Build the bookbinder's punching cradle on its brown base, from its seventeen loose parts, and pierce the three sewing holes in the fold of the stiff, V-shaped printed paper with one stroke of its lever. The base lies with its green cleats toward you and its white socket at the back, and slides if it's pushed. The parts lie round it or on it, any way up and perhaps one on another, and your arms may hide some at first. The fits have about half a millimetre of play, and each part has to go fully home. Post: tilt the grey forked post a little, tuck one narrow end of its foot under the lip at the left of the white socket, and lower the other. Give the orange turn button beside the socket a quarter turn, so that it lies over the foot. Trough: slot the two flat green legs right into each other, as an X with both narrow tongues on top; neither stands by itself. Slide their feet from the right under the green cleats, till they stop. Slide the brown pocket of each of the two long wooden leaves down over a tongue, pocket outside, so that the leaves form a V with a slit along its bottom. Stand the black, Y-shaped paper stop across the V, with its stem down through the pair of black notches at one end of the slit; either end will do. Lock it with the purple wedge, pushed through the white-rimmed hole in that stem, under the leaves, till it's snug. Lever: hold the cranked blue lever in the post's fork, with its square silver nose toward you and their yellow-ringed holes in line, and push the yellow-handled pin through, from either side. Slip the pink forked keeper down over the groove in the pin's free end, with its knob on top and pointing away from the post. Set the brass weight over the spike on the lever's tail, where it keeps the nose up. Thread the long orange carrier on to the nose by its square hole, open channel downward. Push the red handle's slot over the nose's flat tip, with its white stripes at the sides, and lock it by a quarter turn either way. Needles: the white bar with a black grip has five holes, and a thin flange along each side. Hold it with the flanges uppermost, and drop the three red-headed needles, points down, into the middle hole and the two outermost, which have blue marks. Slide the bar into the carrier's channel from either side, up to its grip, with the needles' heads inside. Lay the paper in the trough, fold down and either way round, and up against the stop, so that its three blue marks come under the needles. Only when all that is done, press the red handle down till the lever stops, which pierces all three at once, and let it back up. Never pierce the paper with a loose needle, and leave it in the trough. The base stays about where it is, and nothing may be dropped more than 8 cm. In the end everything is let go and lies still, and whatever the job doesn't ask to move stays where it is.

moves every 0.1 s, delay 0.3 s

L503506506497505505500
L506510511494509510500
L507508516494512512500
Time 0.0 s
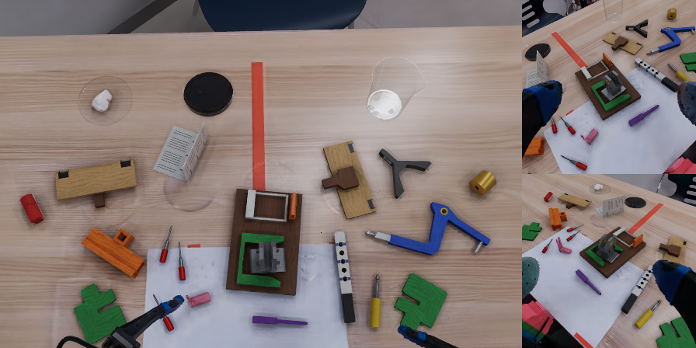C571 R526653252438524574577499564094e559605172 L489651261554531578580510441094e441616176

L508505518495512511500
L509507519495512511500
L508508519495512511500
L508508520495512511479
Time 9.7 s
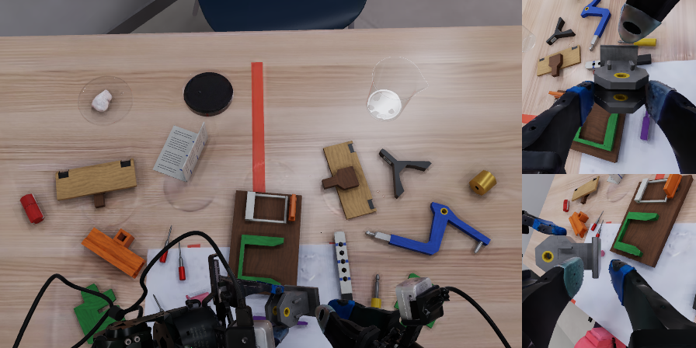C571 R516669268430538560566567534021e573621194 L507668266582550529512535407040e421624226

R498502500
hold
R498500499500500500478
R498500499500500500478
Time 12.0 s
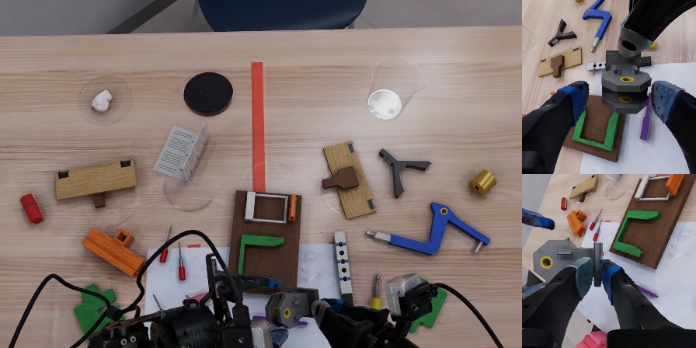C571 R515671269430539560566567534006e571623195 L506666265582549529512534407051e420622225

L488502496491486491500
L490502497491487491500
L491501497492487491500
R492499505499507505495 L491501498492486491494
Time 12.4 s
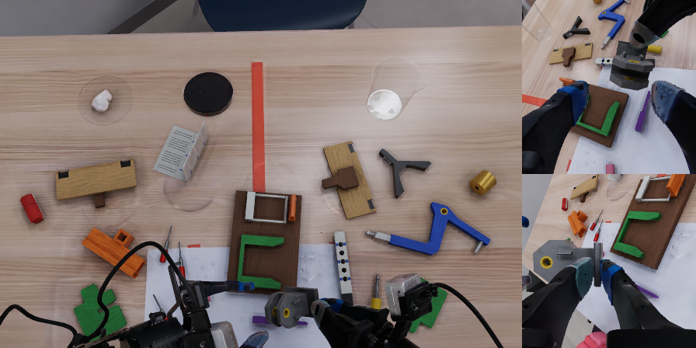C571 R514671269430539560566567534006e571623195 L500662265583541539530526408051e415617220

R485498511498513511495 L491501497492486490494
R481498513498515514495 L491501497492486490489
R482500513498515513495 L492502497492486490492
R482501513498516513495 L493500497492486490500
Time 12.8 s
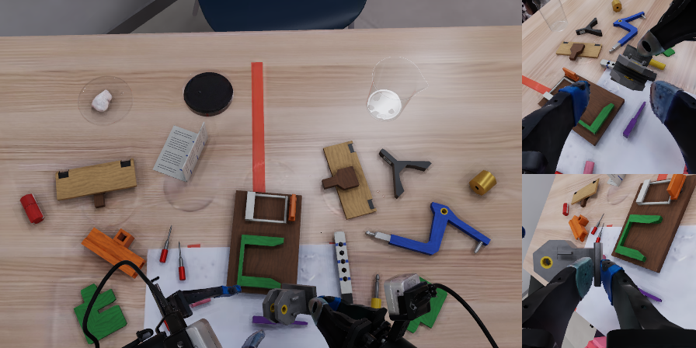C571 R513670270431536563564570530006e569624195 L498660265580532551550511414048e415617216

R482501512497515513495 L494499497492487490500
R488502508498509508495 L497500496495492493500
R494501502499506505495 L497499497495492493500
R498501499499505504495 L495498499493488490500
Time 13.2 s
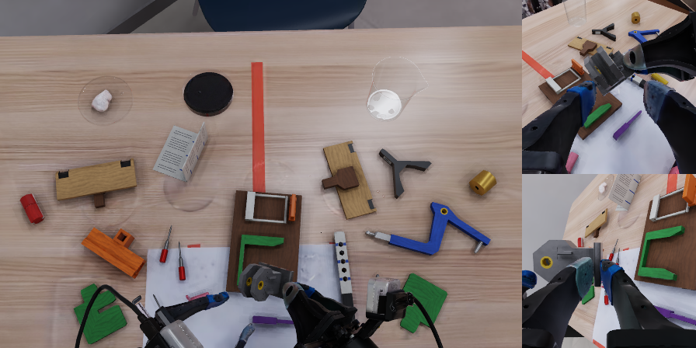C571 R505669275440525576555582516006e558629193 L494659265573526563566495425039e416617212

R500499495499503503495 L494498498492486489500
R503500493 L495498497492486489500
R503500495 L495498497492486489500
R502499498 L494497497493486489500
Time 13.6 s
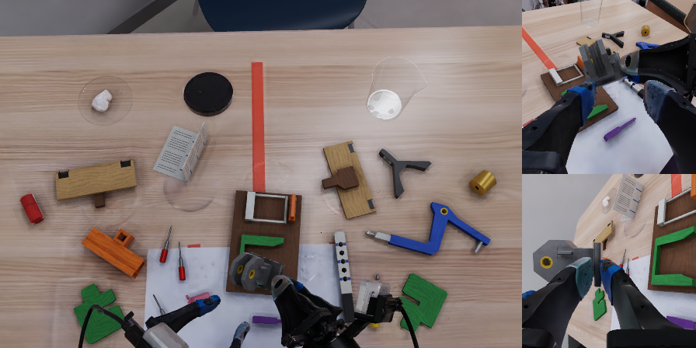C571 R503668276445522581550586511006e553631192 L492658265566522572575481437039e417618209

L498500500495491492500
L502503503496495495500e508506490
L502503506497496497500e509507492
L502504506497496498500
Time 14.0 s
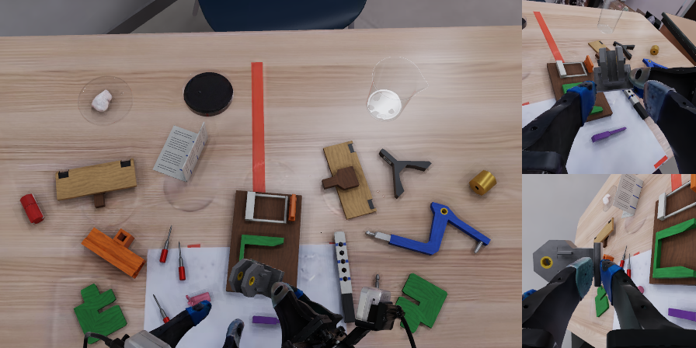C571 R503668274445522581549587510006e553630191 L490657265554520582581463455039e419620204

L502503502498498499500
L501502501
hold
L499502500
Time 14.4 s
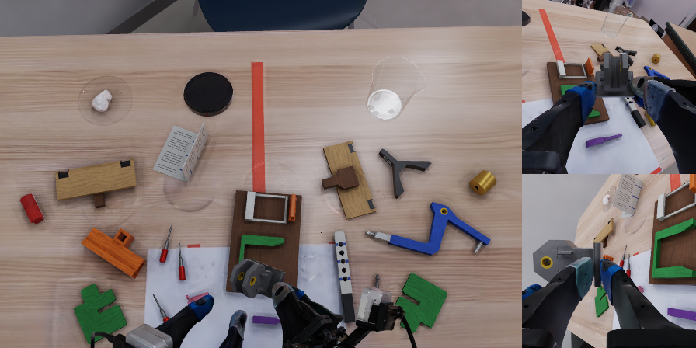C571 R503668274445522581549587510006e554630191 L491657267552520583582459459039e421622202

L499502500
L499502500
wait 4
L504502506
L507503511499500499500
L508502513
L507500512
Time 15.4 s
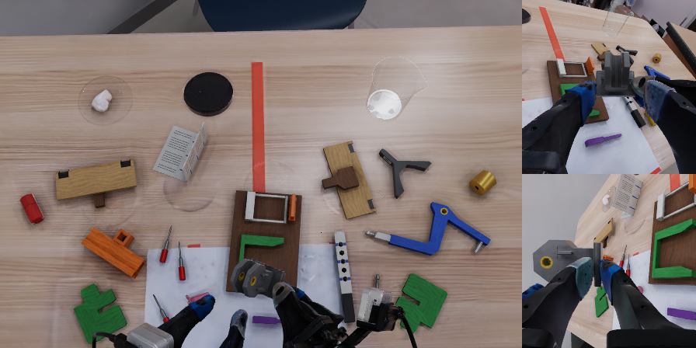C571 R503668274445522581549587510006e554630191 L491658268551521583582459460039e422623203

L507500509501501499500
L507500507
L506500506
L506500506
